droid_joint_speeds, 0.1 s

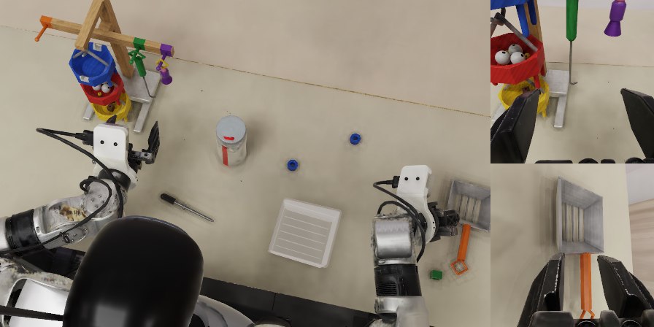R joints -32 -61 16 1 50 72 -35, 305 -377 53, 47 -64 -61, -5 -71 70, 26. L joints -22 63 -36 -41 -70 7 64, 317 150 125, 95 7 -30, 7 -100 1, 63. Camera -22 -115 992, 34 8 -94, 24 -97 0

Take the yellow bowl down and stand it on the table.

[0.00, 0.00, 0.00, 0.00, 0.00, 0.00, 0.00, 0.69, 0.93, 0.05, 0.11, 1.51, 0.59, -1.51, -1.59, 0.00]
